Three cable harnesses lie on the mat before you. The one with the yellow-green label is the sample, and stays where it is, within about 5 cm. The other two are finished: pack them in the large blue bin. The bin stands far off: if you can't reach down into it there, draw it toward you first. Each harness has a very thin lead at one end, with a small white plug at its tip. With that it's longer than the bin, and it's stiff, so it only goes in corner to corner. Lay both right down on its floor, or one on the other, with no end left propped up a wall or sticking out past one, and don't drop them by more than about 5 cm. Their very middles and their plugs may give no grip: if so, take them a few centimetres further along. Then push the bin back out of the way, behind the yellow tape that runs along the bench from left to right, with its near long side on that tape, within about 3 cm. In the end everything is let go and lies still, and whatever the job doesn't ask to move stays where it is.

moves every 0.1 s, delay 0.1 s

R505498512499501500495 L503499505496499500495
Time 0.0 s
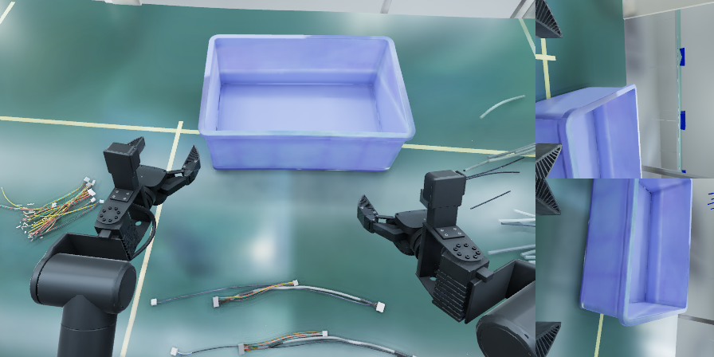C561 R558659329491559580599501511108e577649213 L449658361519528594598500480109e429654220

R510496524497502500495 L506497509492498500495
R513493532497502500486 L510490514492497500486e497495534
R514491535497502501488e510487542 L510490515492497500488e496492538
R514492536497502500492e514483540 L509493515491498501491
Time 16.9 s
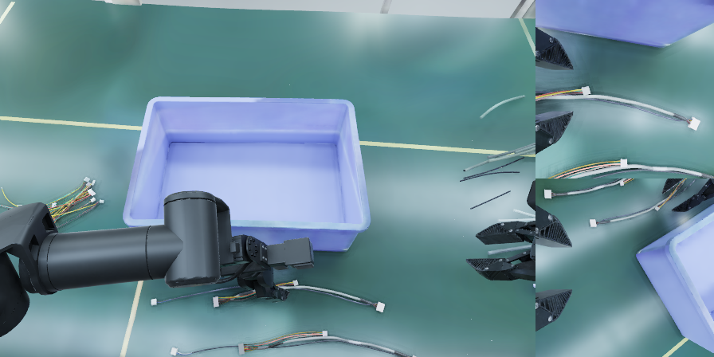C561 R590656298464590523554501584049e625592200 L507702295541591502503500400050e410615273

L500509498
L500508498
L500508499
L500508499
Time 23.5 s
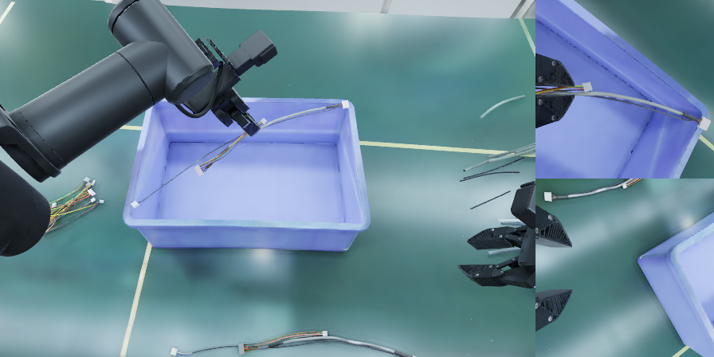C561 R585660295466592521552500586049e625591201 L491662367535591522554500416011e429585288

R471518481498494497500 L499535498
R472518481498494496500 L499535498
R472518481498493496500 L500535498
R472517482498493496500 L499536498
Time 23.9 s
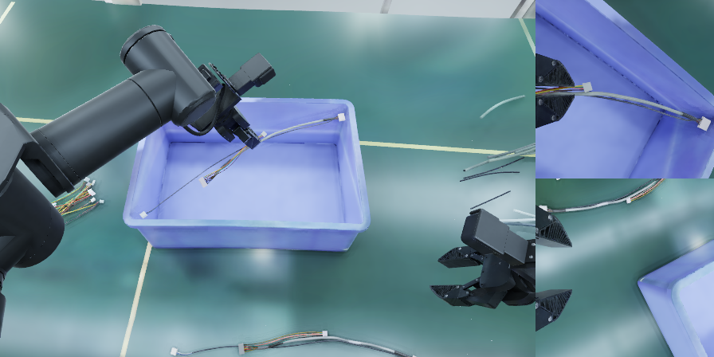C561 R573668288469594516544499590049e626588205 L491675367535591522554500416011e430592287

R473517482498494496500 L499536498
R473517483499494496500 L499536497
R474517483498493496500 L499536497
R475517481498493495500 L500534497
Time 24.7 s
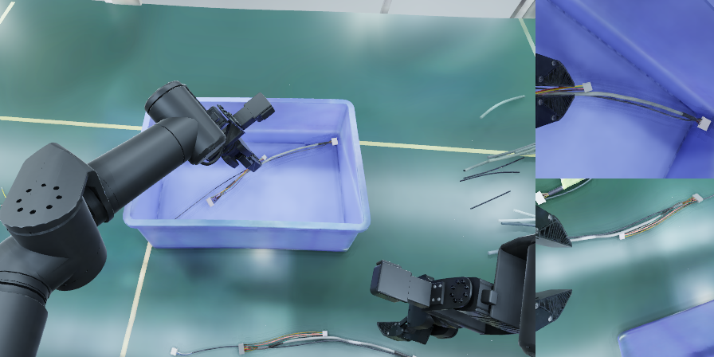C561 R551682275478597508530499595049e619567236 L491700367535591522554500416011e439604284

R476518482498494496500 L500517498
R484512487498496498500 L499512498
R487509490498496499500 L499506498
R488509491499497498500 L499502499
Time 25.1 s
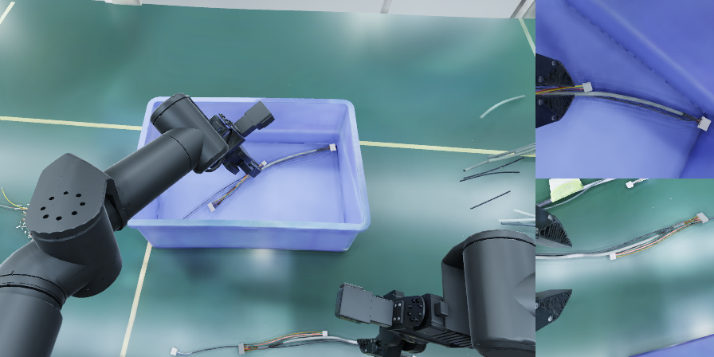C561 R543687270481598505524500597049e612566250 L491704366535591522555500416011e442606283

R488509492499497498500 L500502499
R489507493 L500502499
R492505495500498499500
R493504495
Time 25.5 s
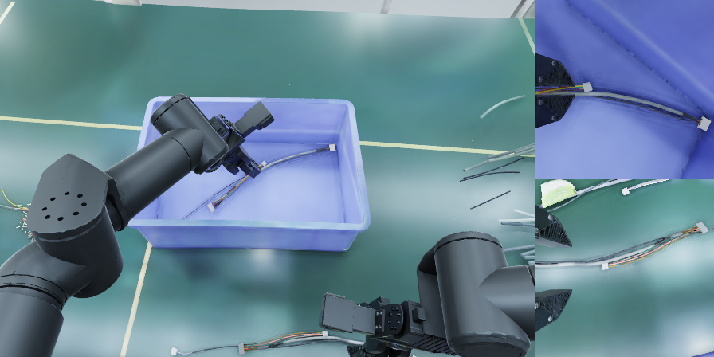C561 R539690267483599504521500598049e607568256 L491705366535591522555499416011e443607283

R494504496499499499500
R494504496
R494504497500499499500
R495504496
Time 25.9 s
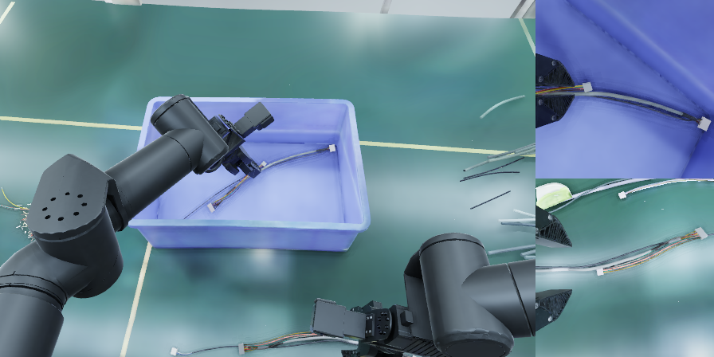C561 R537691266484599503520500598049e604569259 L491705366535591522555499416011e443607283

R497502498
hold
hold
hold
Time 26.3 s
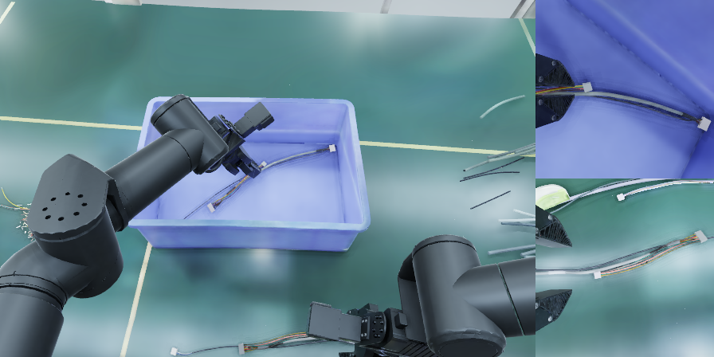C561 R536692265485599503519500598049e603570261 L491705366535591522555499416011e443607283

R500509501500499500500 L500500500500500500523
R500517501 L500500500500500500523
R501528498 L500500500500500500519
R501535498499499500500 L500500500500500500507
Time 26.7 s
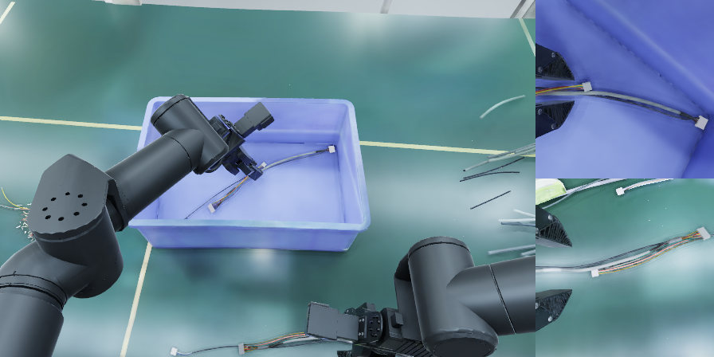C561 R536698267484599504518499598049e602573262 L491705366535591522555499416031e442607283

R502524497
R502517496 L500488500
R500518499 L500475500
R501513498499500499460 L500463503
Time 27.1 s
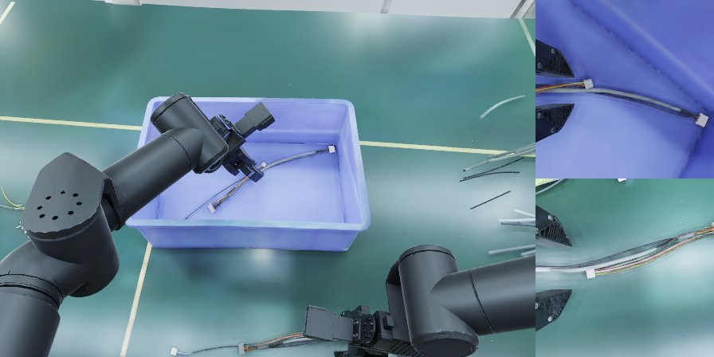C561 R536707267484599503518500598049e600578264 L491701365534591521555499416032e440604284

R502505498499500499460 L501460503
R501500500500500500460 L501460503
R500500500500500500479 L498460501
R501500501500500500491 L495461500
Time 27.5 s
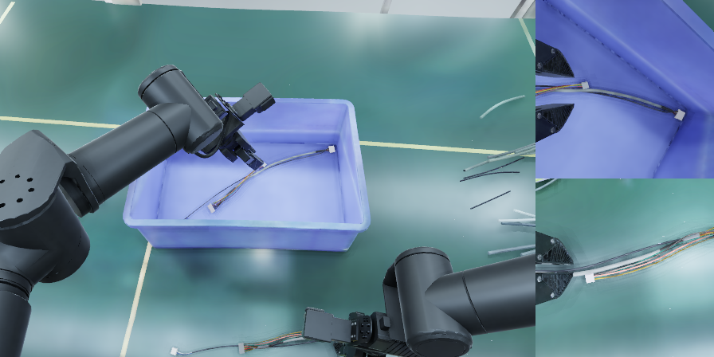C561 R536708266484599502518501598009e599580265 L491686365535591521554499416032e432597286

R501500501500500500491 L493461500
R501500501500500500491 L487465496501498500500
L479469493501497501500e473493495
L476472491500497501500e473495494
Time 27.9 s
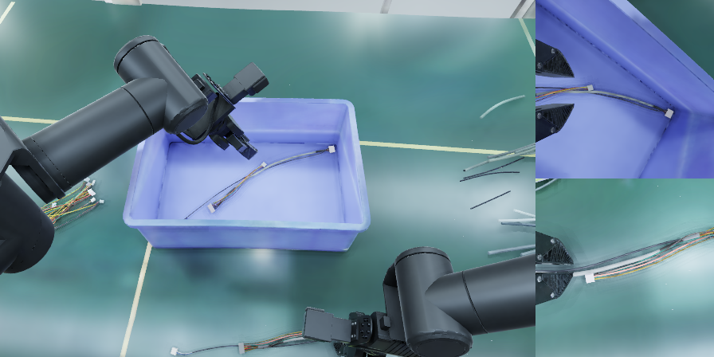C561 R536708266484599502518501598009e599580265 L485673364533592523556500417032e423591286

L478474490499497500505
L475476489500497500500
L473475490501497500500
L472478488500497500500
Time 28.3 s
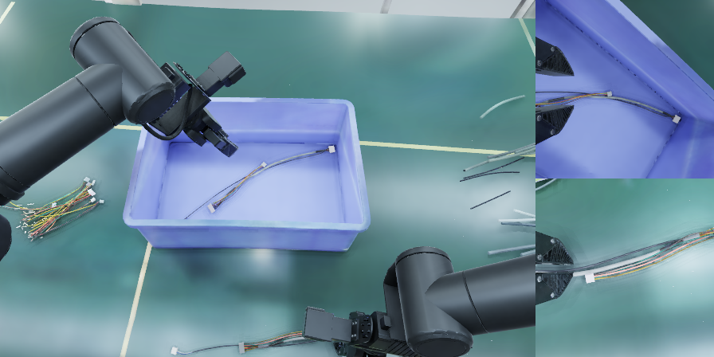C561 R536708266484599502518501598009e599580265 L474664359532592523560499420037e412589283

L472479489500497500500
L471479489500497501500
L470482488500496501500
L469485487500496500500
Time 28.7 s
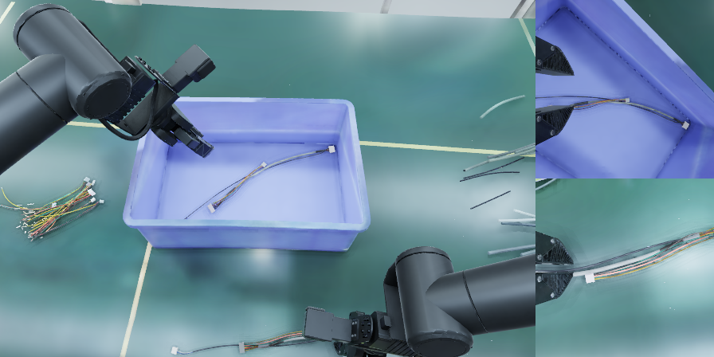C561 R536708266484599502518501598009e599580265 L464657354530593523563499423037e403586279

L467488486500497501500e474487483
L467492486500497501506e474487482
L466493487501497501506
L465496486500497501500
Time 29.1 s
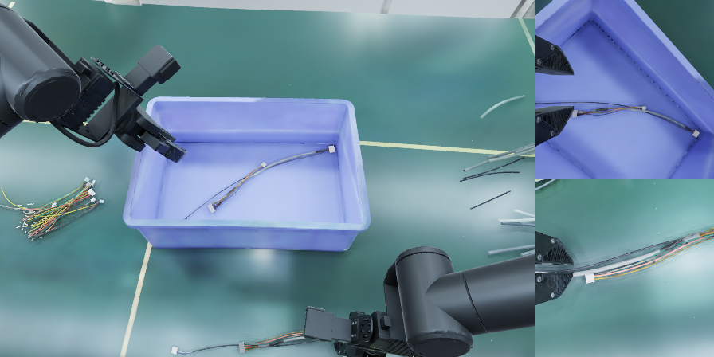C561 R536708266484599502518501598009e599580265 L451654349528593524567499426040e393583272

L466498485500497501500
L466499485500496501500
L466501485499496501500
L467501484499497501505
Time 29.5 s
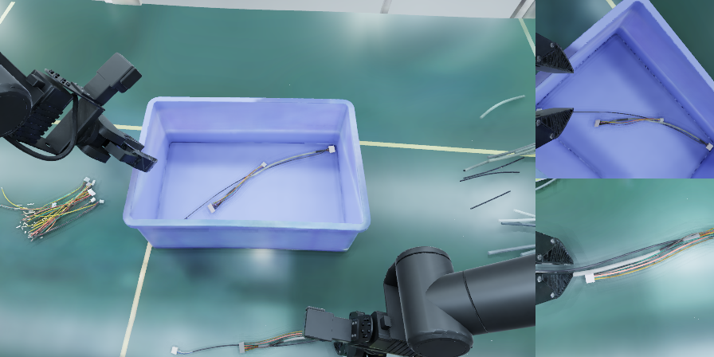C561 R536708266484599502518501598009e599580265 L435653343526593526571500430042e382581263

L466501484500497501505e482492476
L466501485500497501500e482492475
L466500485500496501500
L467500485500496501500
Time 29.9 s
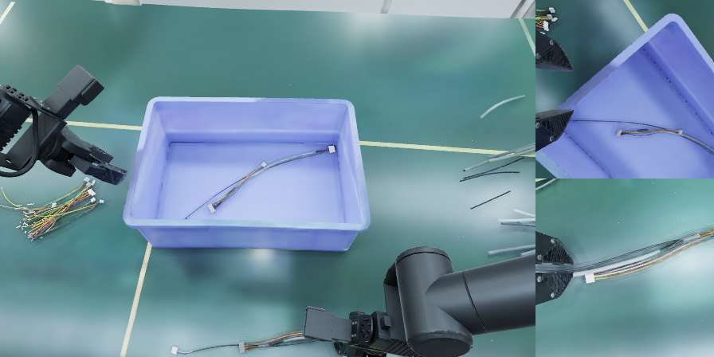C561 R536708266484599502518501598009e599580265 L421654337523594526574500433047e376580254

L469500486
L481500491500499500500
L485500492500498500500
L485499492
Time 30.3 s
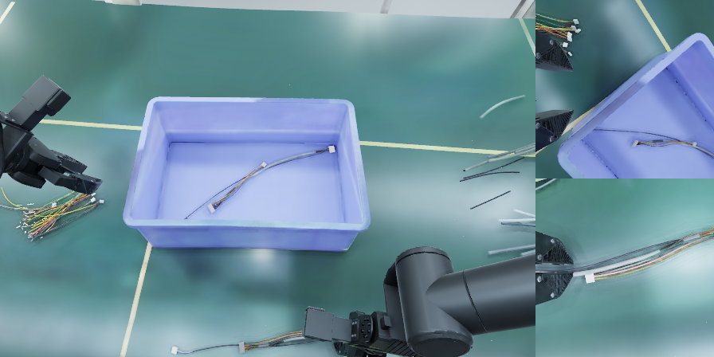C561 R536708266484599502518501598009e599580265 L413654333522594526576500435047e372579247

L483499493500498501500
L488500494
L490500495
L492499496500499500500
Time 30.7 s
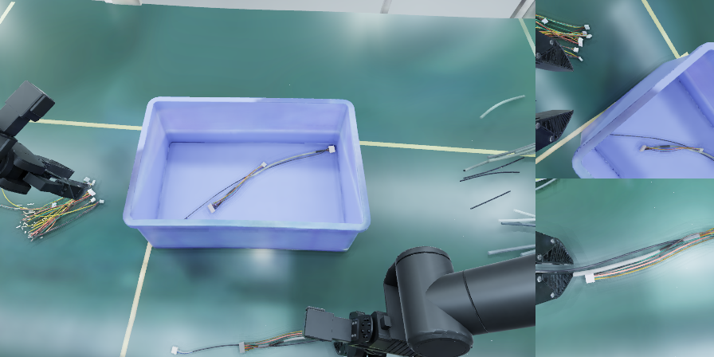C561 R536708266484599502518501598009e599580265 L407655331521594526577501437047e370579243

L493499497
L493499497
L493499497
L494499497500499500500
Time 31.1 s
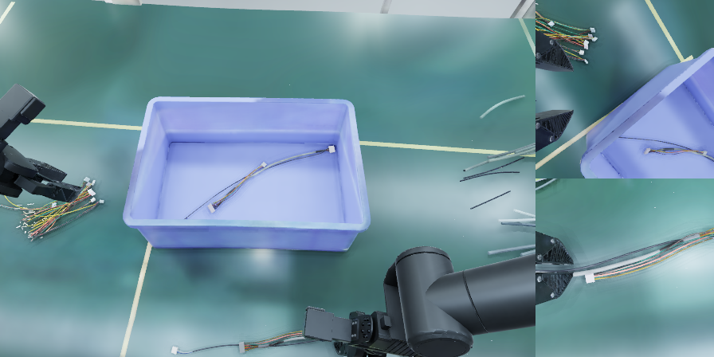C561 R536708266484599502518501598009e599580265 L404655329521594527578500437047e369579241

L496499498
L498499499
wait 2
R499487501
R499474502
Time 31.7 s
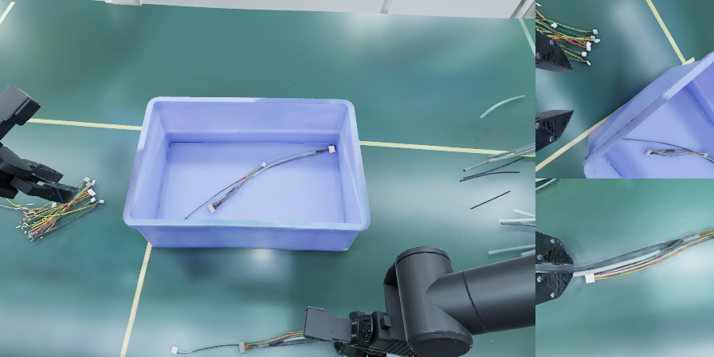C561 R537707266485599501518501598009e599577264 L403654329521594527578500438047e369579240

R492458512501501501491
R490449522501502501491
R487445529502502501491
R488445530502503501491
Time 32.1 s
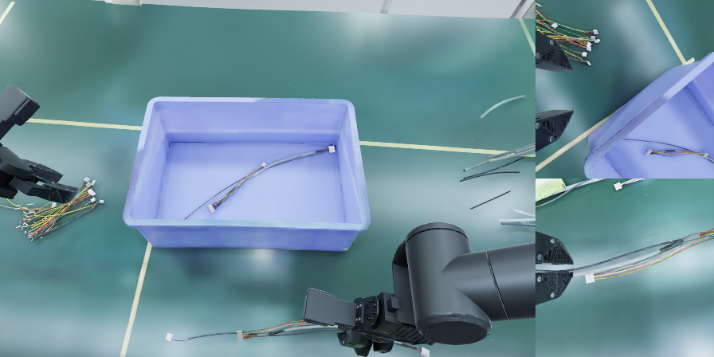C561 R535689272486599501521502598009e600567262 L403654329521594527578500438047e369579240

R487446531502503501491
R488447533502503501491
R486451538503503501491
R485455543503503501491
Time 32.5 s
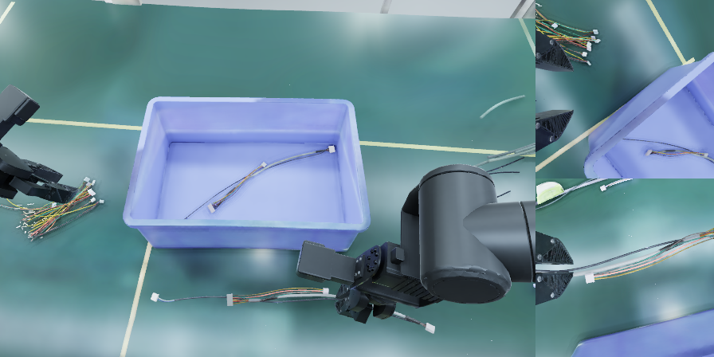C561 R531668284485599502527502596009e598554260 L403654329521594527578500438047e369579240

R486467540502504500491
R487477536501505500491
R488483532500505500491
R491489522501503501491
